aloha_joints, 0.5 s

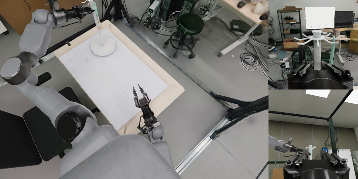R joints -49 74 -29 93 28 33 -20, 320 249 267, 22 84 50, 97 -25 -2, 30. L joints 126 -13 -96 -54 -73 8 51, 442 803 355, 96 -4 -28, -5 -100 -1, 18. Camera 97 13 997, 26 29 -92, 75 -66 0
[2.200, -0.232, -1.682, -0.946, -1.278, 0.136, 0.896, 0.21, -0.863, 1.298, -0.513, 1.619, 0.483, 0.577, -0.353, 0.34]

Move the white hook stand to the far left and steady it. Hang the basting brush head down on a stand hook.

[2.191, -0.192, -1.615, -0.886, -1.341, 0.078, 0.919, 0.00, -0.878, 1.307, -0.495, 1.619, 0.477, 0.570, -0.369, 0.35]
